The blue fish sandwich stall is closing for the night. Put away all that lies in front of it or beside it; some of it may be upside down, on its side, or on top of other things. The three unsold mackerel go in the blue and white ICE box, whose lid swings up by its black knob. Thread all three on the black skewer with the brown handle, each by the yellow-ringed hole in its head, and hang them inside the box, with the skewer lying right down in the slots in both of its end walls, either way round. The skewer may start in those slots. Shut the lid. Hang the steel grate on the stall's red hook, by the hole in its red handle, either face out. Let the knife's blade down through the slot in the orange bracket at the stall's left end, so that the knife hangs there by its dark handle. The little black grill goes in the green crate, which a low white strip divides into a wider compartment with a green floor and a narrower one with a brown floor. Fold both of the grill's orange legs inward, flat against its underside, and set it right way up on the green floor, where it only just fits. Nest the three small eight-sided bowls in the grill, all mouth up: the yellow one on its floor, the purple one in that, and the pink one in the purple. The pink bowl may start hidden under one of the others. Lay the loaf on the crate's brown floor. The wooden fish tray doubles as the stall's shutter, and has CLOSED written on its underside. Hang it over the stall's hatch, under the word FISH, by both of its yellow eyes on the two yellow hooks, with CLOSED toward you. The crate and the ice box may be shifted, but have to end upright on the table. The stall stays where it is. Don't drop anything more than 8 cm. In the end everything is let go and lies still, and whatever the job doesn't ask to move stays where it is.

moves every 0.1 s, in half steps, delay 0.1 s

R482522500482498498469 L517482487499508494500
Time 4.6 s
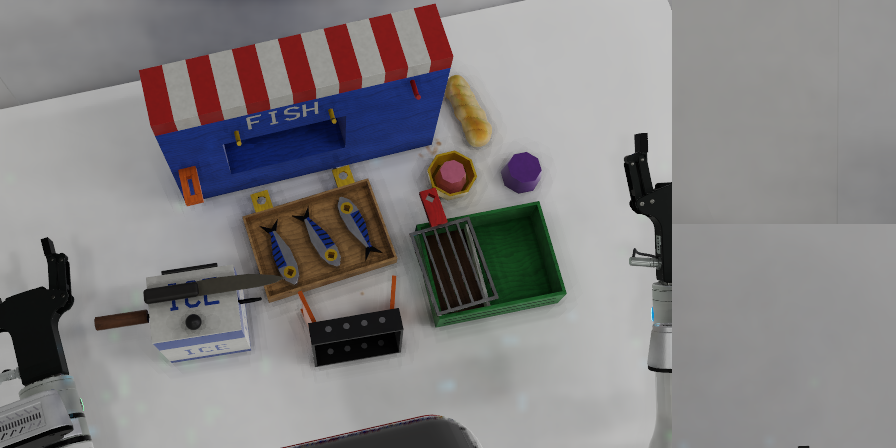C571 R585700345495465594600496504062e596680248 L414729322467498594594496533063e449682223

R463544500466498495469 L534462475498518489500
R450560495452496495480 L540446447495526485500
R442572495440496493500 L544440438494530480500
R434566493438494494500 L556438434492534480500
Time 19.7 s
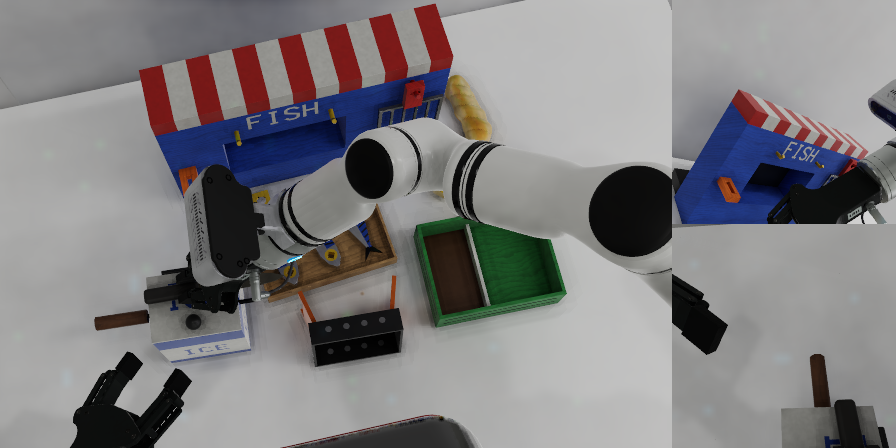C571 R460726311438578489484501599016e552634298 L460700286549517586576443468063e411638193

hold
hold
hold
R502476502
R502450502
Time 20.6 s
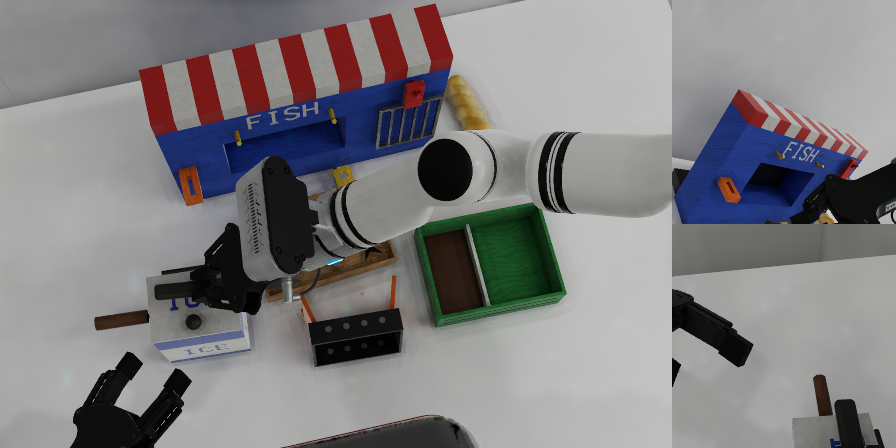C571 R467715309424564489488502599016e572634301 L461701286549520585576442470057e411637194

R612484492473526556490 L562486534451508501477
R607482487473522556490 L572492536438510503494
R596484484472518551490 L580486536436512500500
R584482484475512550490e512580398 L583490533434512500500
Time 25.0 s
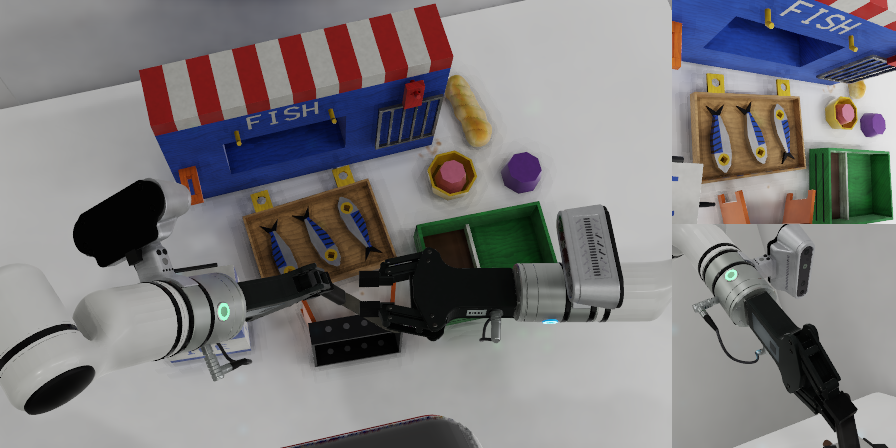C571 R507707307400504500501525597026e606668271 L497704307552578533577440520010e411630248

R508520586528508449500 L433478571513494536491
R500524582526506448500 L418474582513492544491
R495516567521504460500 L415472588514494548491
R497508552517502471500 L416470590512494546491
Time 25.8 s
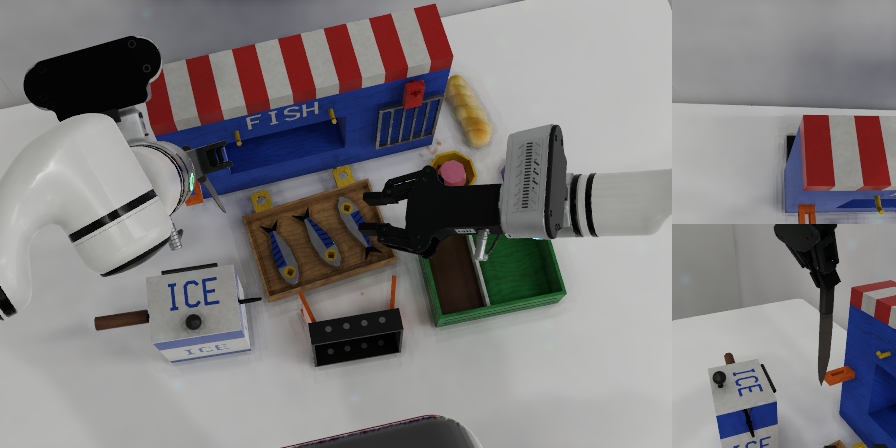C571 R508713328412545512514500599026e615650284 L464696337497588547596490525010e425615266

L474506533502500517491
L493526515503498507491
L502524500
L502508500
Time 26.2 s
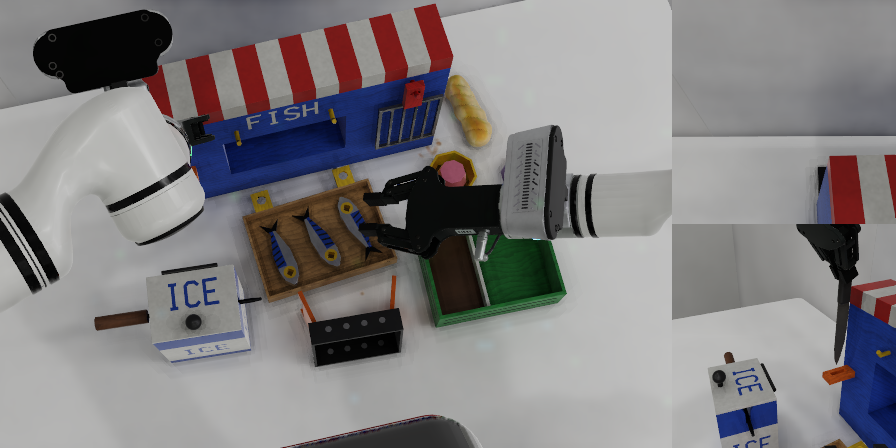C571 R508713328412545512514501599026e615650284 L459698343487587548597500526010e430615270

hold
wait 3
L503502503500504500491
L505508503
L504506501
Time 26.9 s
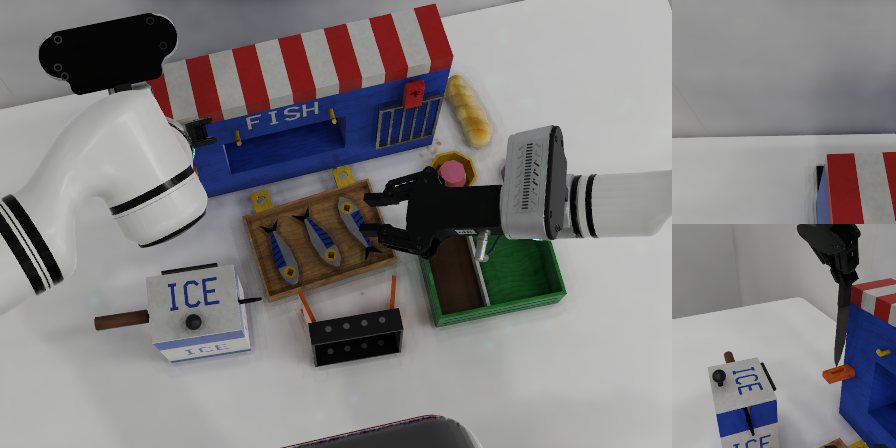C571 R508713328412546512514501599026e615650284 L460699343488586549597500524010e430616270

hold
L498506500
L498512500
L498514500
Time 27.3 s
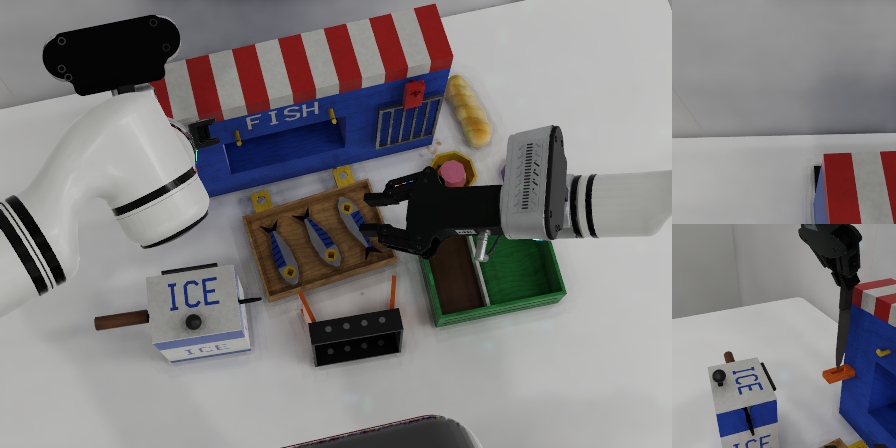C571 R508713328412546512514501599026e615650284 L460700343488586549597500524010e430617271

L500514498
L500514500
L500514498
L500508500
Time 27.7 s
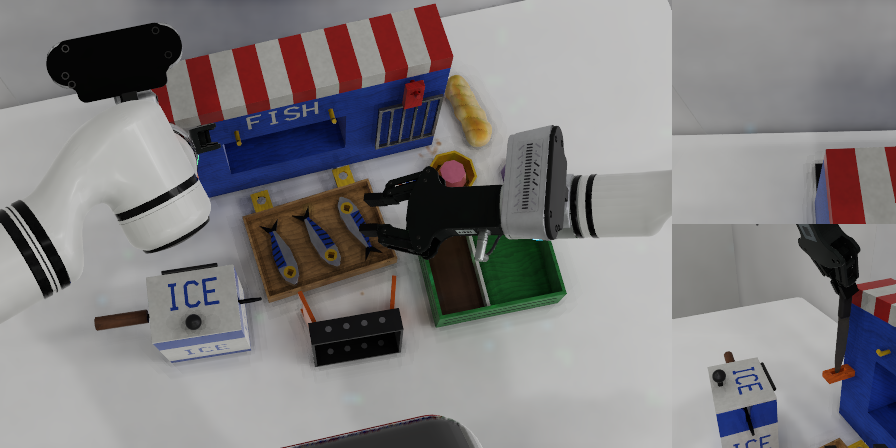C571 R508713328412546512514501599026e615650284 L460702343488587549597500524010e430618271

hold
hold
hold
L500520498500504498491
L498540498500506498491
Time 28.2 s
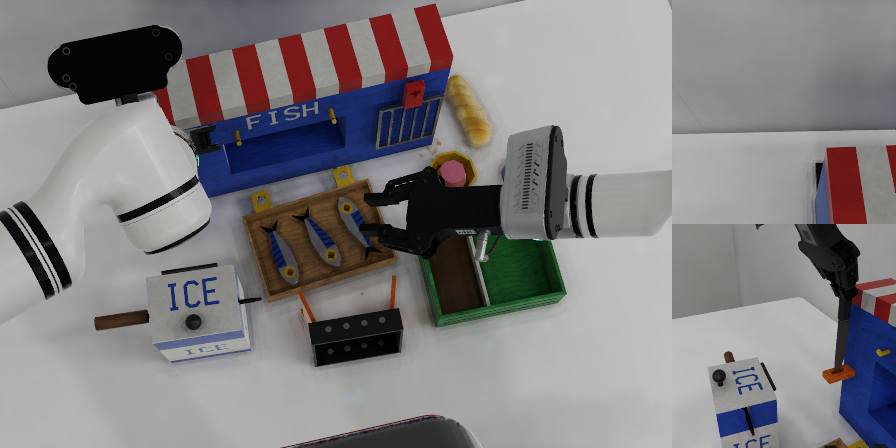C571 R508713328412546512514501599026e615650284 L460703343488586549597500524010e430620271

L499550496498506498491
L500550498500506498491
L500550498
L501552496498502500491
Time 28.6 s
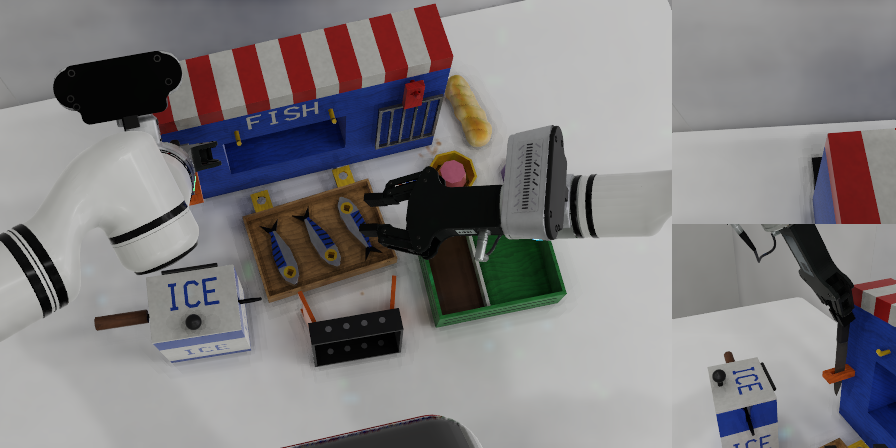C571 R508713328412546512514501599026e615650284 L459713343491586550598499520010e429625270

L502546498
L500542498
L502524498
L500510498
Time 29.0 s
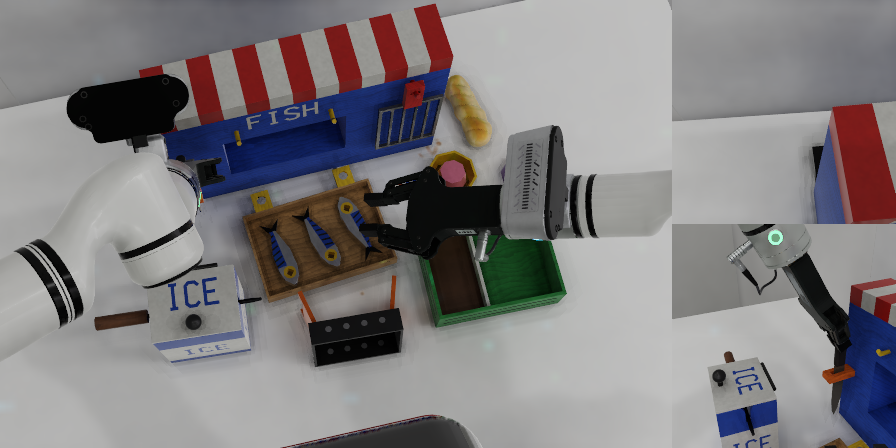C571 R508713328412546512514501599026e615650284 L460721343492587549598499519010e430630270

hold
hold
hold
L500500500500500500514
L500500500500500500512
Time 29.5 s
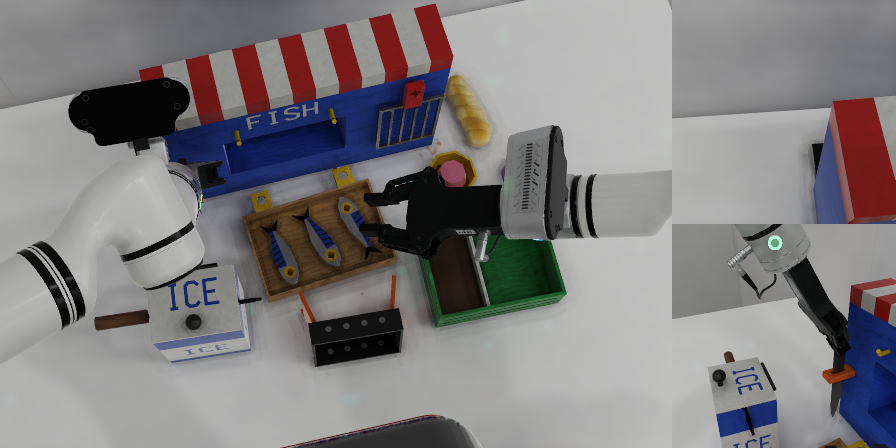C571 R508713328412546512514501599026e615650284 L460722343492587549598499519010e430631270

L500500500500500500509
hold
hold
hold
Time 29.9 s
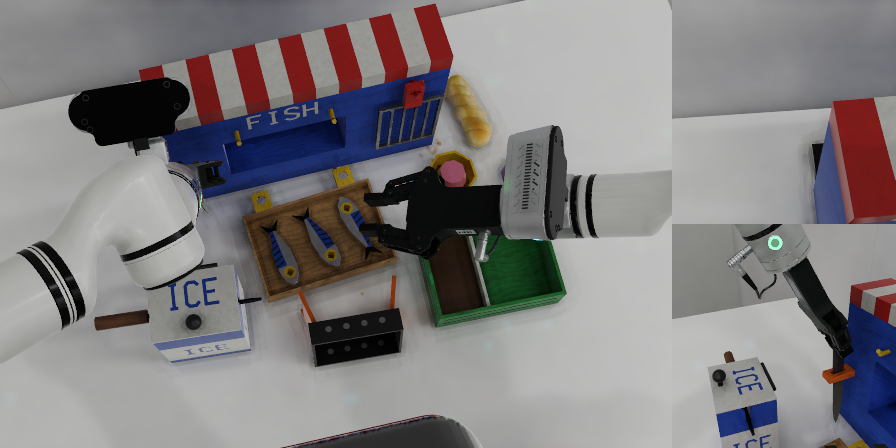C571 R508713327412546512514501599026e615650284 L460722343492587549598499519020e429630269

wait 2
L501478494
L503454486
L500446473500518490513
L495454460500534484513
L476472441503540478509
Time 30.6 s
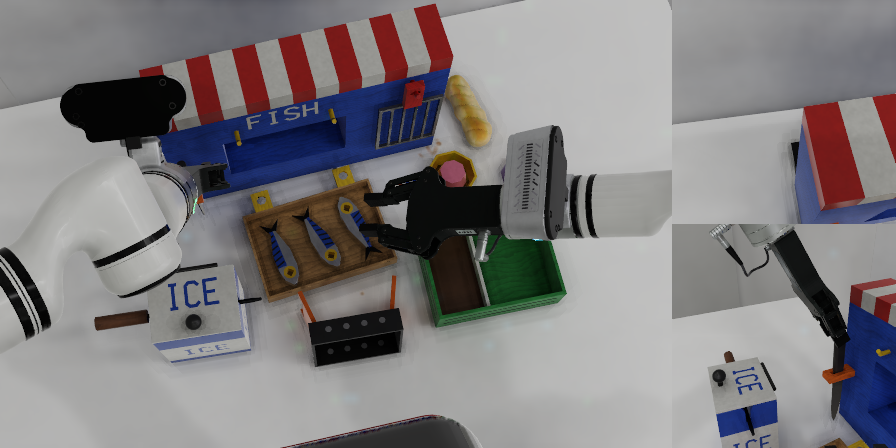C571 R508713327412546512514501599026e615650284 L462714339502587549600494507028e423626264

L480482432507548471500
L476496413518544473500
L482502416524530477500
L482510433516516485500
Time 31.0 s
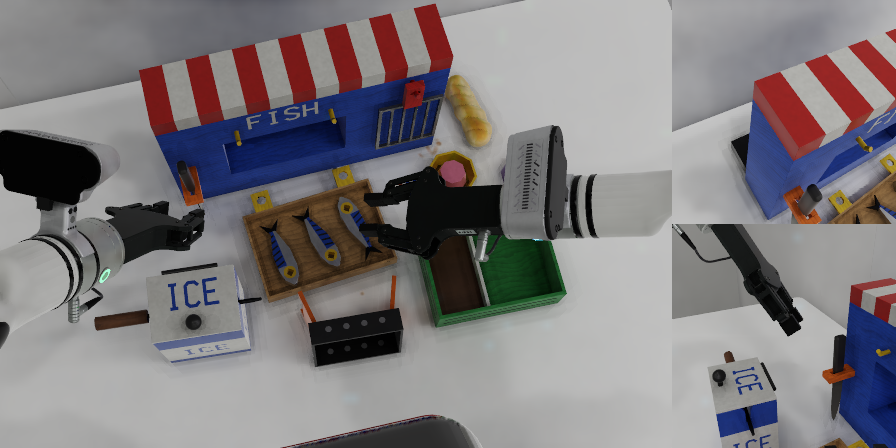C571 R508713327412546512514501599026e615650284 L461711324534579551593480468033e408622241

L487514431527510490500
L501522422534514493500
L497532423518504492500
L503530433522498493500
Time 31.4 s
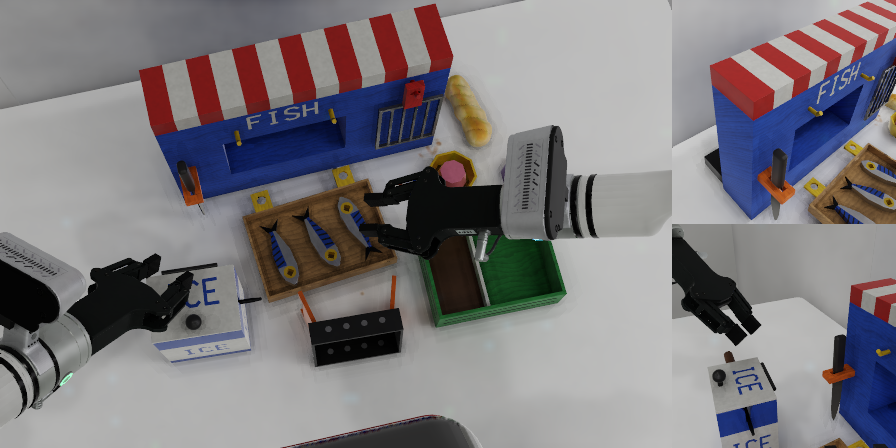C571 R508713327412546512514501599026e615650284 L460714311545566561586486451033e406633216

L506536426533500501500
L515538425525498497500
L512526445518494494500
L510512475510494494500
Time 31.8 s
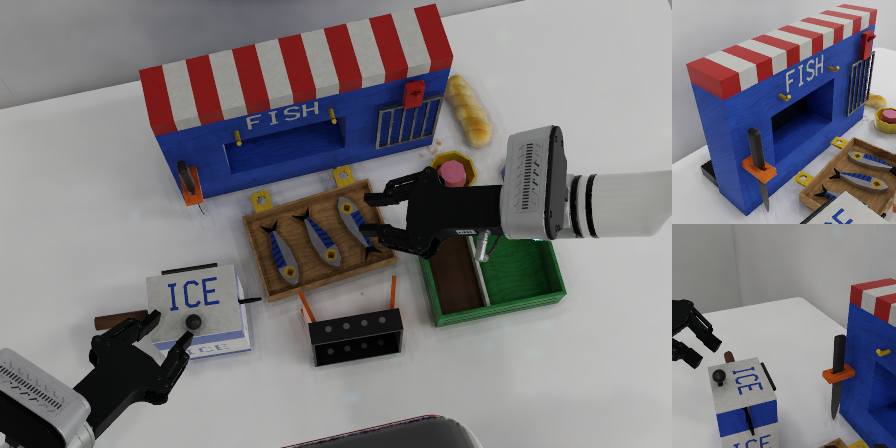C571 R508713327412546512514501599026e615650284 L460719298545553572585501447033e420653190

L506504493501496494500
L502496502
hold
hold
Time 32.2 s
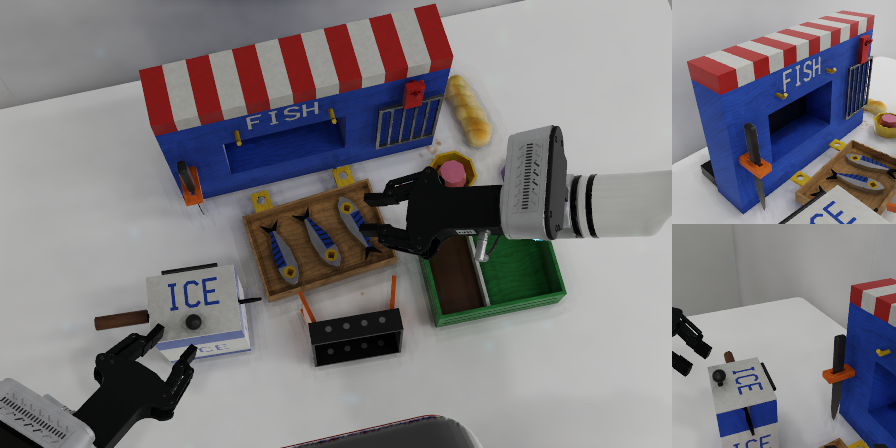C571 R508713327412546512514501599026e615650284 L460720296544550574586500449033e427657185

hold
L512508519
L522520538500500498500
L524520540
L521518535
L512510521502500500479
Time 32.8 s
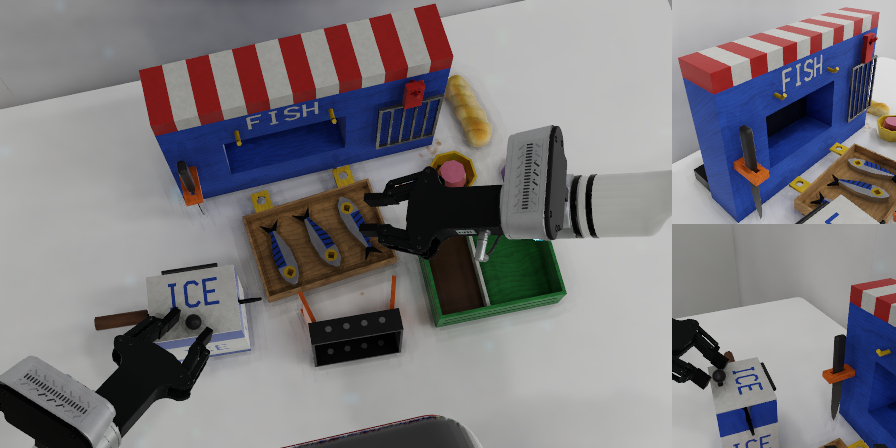C571 R508713327412546512514501599026e615650284 L464724302545550574586499449033e426661190

L504502509502500500479
L500500502500500500487
hold
hold
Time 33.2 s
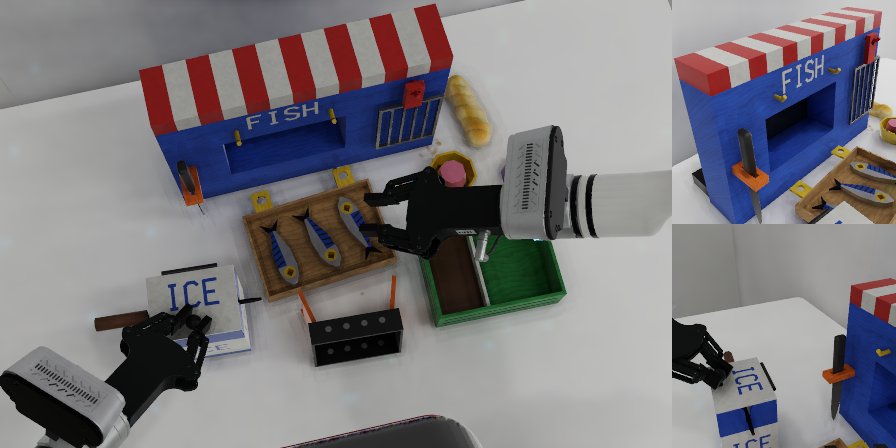C571 R508713327412546512514501599026e615650284 L465725304545549575586500449017e426662192

hold
L500500500500500500506
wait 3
L501486504495498485500
L500474510490496469500
L498468516487494464500
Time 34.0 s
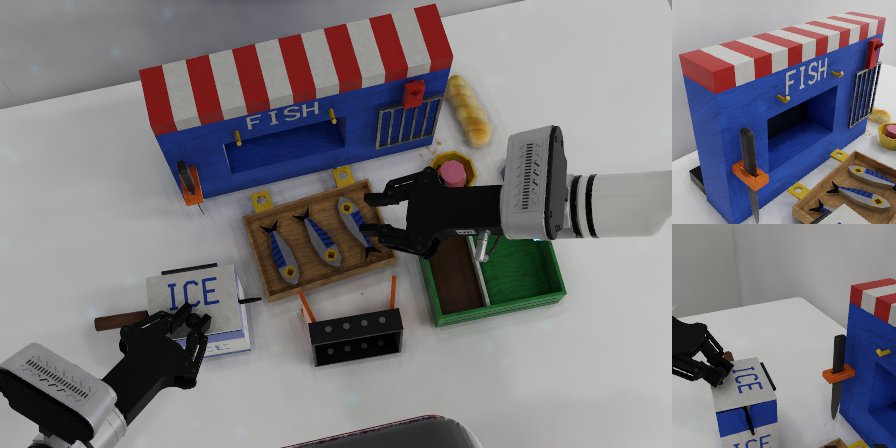C571 R508713327412546512514501599026e615650284 L465724304546549574586495449017e426662192

L500468518487492464500
L497470522484490472500
L497474524477490476500
L495478521470496487500
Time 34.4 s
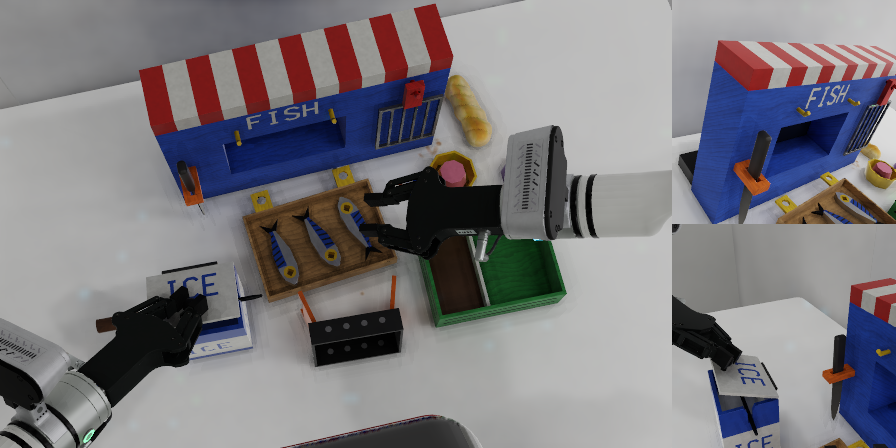C571 R508713327412546512514501599026e615650284 L465718308554545571584464459017e420659199

L493480521467500493500
L493484521467504499500
L493484523467504499500
L492486525466504498500
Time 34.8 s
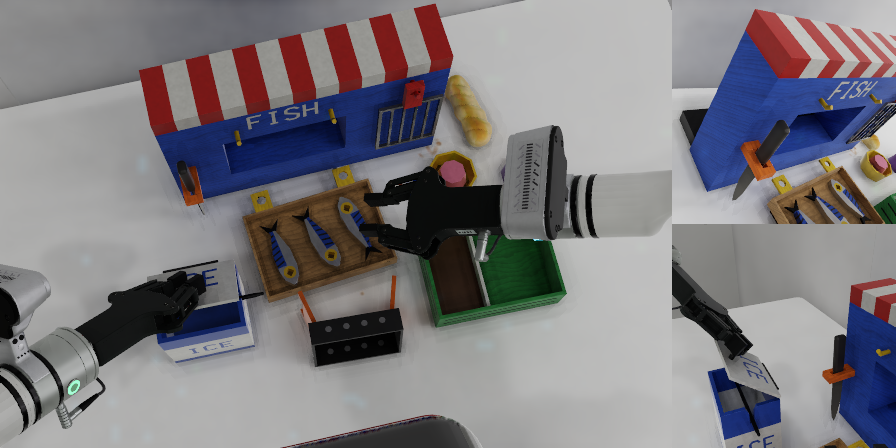C571 R508713327412546512514501599026e615650284 L465715311557558559581448473017e409645214

L492488525466504498500
L494490525466504498500
L494490525464502496500
L496492528464502496500
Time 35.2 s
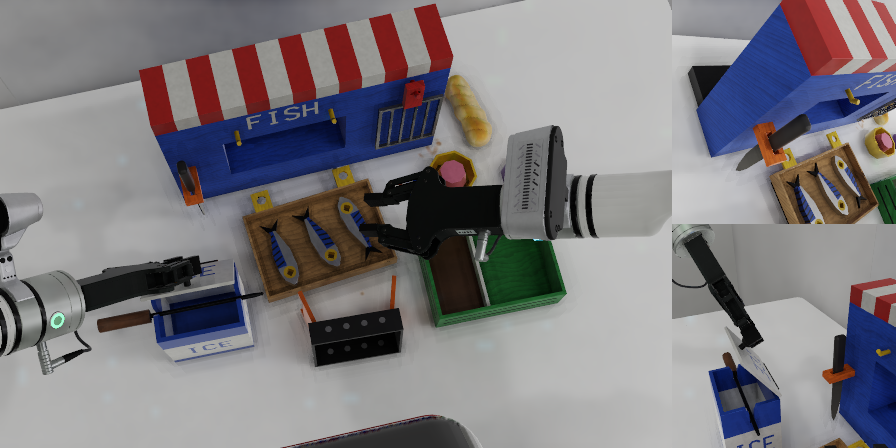C571 R508713327412546512514501599026e615650284 L464714315560570540579440488017e407635233

L498496528464502494500
L500498527466502495500
L503498525466500495500
L505500515482500496500
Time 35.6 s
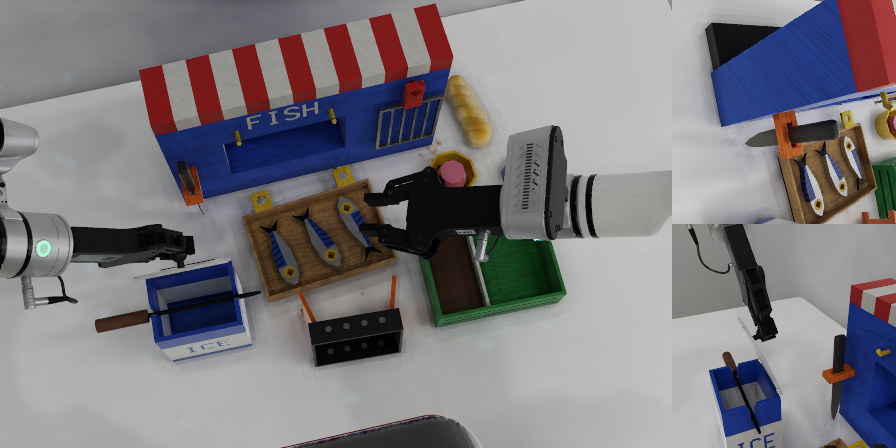C571 R508713327412546512514501599026e615650284 L462714319562576520576436504017e413634250

L509498506
L506500501
L506500501
L506500501
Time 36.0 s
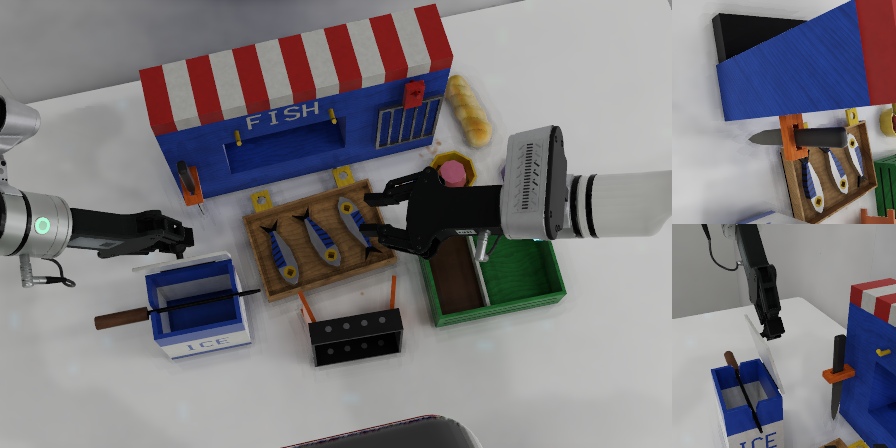C571 R508713327412546512514501599026e615650284 L462714320563576516576436507017e417634256

L506500501
L504500501
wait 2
R496498501500518510514 L504500499498500500517
R490496500500536520514 L502500498498500500517
R483504492492550525508 L502500498500502500512
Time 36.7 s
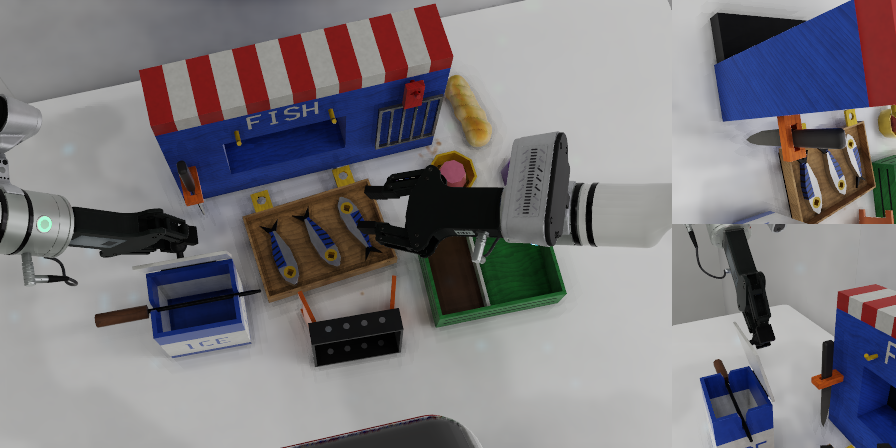C571 R508712329411543517519500598031e616652281 L462714321563576516576435508021e418634257

R478508497486560526500
R471528500473560512500 L482482496
R468546505461556500500 L467464493502502502500
R469552512462540479500 L459446489517522514500
